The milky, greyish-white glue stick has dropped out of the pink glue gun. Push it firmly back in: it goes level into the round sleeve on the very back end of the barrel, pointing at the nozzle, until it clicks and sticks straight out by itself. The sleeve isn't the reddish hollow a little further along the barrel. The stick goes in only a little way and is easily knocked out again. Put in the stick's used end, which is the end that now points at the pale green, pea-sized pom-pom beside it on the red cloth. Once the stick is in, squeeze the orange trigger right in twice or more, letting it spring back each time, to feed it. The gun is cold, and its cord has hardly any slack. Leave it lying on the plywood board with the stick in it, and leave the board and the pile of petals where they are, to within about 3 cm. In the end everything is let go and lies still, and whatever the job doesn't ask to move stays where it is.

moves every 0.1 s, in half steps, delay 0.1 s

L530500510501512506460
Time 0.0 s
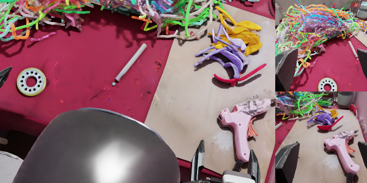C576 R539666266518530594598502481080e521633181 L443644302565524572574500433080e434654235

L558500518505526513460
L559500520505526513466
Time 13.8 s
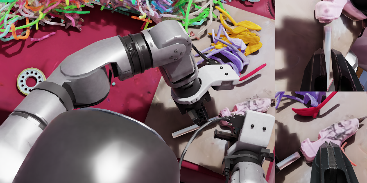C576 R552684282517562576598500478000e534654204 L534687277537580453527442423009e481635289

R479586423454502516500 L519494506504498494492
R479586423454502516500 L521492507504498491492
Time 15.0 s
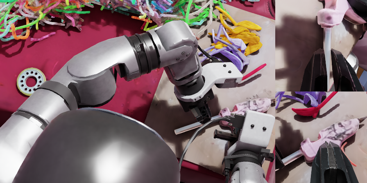C576 R552684282517562576598500478000e534654204 L535687279536581453528443423009e484633288

R479586423454502516500 L509498504502500495492
R479586423454502516500 L506498504503500496492
R479586423454502516500 L505502502
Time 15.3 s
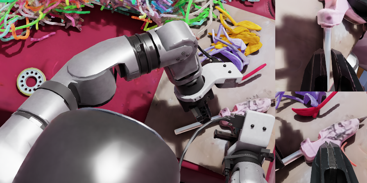C576 R552684282517562576598500478000e534654204 L535687279536581453528443423009e484633288

R479586423454502516500 L501504502502500499492
R479586423454502516500 Le502492504
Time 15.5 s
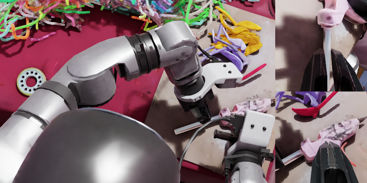C576 R552684282517562576598500478000e534654204 L535687279536581454527443422009e484633288

R479586423454502516500 Le502492504
R479586423454502516500 L504502498
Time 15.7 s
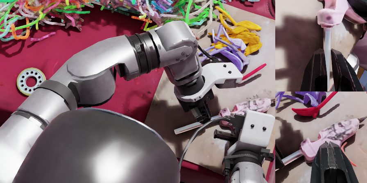C576 R552684282517562576598500478000e534654204 L535687279536581454527443422009e484633288

R479586423454502516500
R479586423454502516500
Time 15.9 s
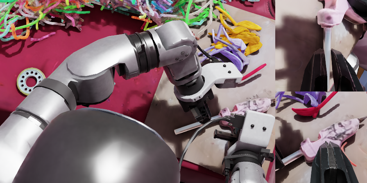C576 R552684282517562576598500478000e534654204 L535687279536581453527443422009e484632289

R479586423454502516500
R479586423454502516500
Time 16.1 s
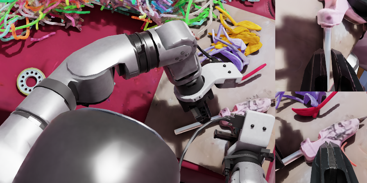C576 R552684282517562576598500478000e534654204 L535687278536581453527443423009e484632289

R479586423454502516500
R479586423454502516500
R479586423454502516500 L501502502500500500514
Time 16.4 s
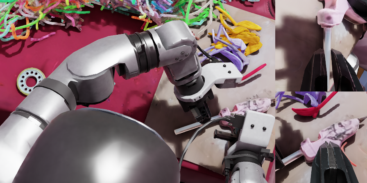C576 R552684282517562576598500478000e534654204 L535687278536581453527443422009e484632289

R479586423454502516500 L503502501500500500513
R479586423454502516500 L501502502500500500509
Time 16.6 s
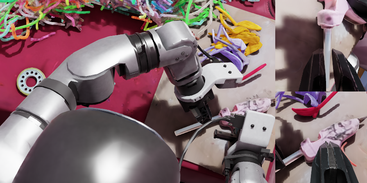C576 R552684282517562576598500478000e534654204 L536687279537581454527443422015e484632288

R479586423454502516500 L495502503
R479586423454502516500 L496502500
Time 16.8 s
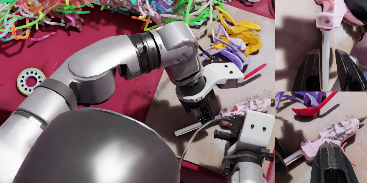C576 R552684282517562576598500478000e534654204 L536687278537580454527443422020e484632288

R479586423454502516500
R485562443466502513500 L494490505
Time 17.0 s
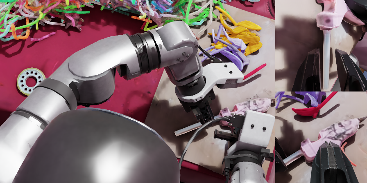C576 R552684282517562576598500478000e534654204 L536687278537580453527443422020e484632288

R490540462477500507500 L488478513
R490540462479500506500 L490480512
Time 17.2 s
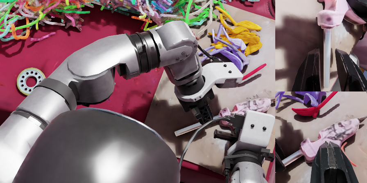C576 R552684282517563576598500478000e534654204 L535687279536581454527443422020e484632289

R496520479488500504500 L492472511
R503498501500500500500 L488466513
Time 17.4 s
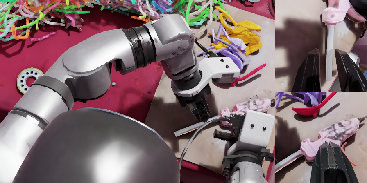C576 R552684281517563576598500478000e534654204 L533686281536581454527444422020e482631290

R503500501 L491470509
R502496495496500500540 L487468506499500498519
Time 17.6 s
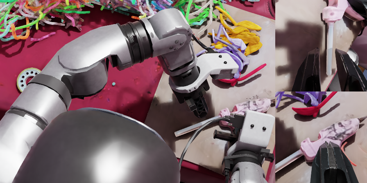C576 R552684281517563576598500478000e534654204 L532683282536581454527444422020e481630291

R501486493493500499540 L482464509499500498519
R503482487492500497540 L472458512499500498511
